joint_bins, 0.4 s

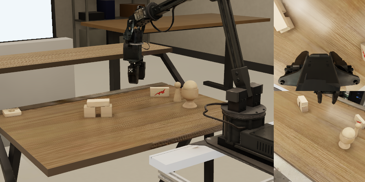R joints 7 18 3 1 69 -30, 359 38 93, 0 0 -100, 59 -81 0, 42. Camera -623 732 366, 79 -56 -25, -58 -82 -1

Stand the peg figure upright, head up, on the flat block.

94 126 131 128 128 128 210
